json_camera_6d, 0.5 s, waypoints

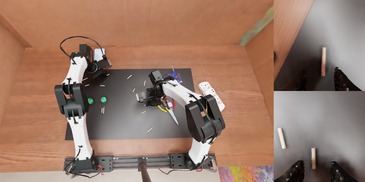R 62 69 856, -37 43 82, -25 -90 36, 29. L -215 -110 920, 34 18 92, 47 82 -33, 30. Camera 853, 1 -36 -93
{"right": {"position": [0.062, 0.069, 0.856], "rotation": [-0.893, 0.074, -0.444, -0.252, -0.899, 0.357], "gripper": 0.029}, "left": {"position": [-0.215, -0.110, 0.920], "rotation": [0.818, -0.542, -0.192, 0.467, 0.821, -0.329], "gripper": 0.030}}

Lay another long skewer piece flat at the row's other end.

{"right": {"position": [0.057, 0.079, 0.865], "rotation": [-0.871, 0.067, -0.486, -0.275, -0.887, 0.371], "gripper": 0.030}, "left": {"position": [-0.201, -0.107, 0.934], "rotation": [0.825, -0.522, -0.216, 0.439, 0.833, -0.336], "gripper": 0.030}}
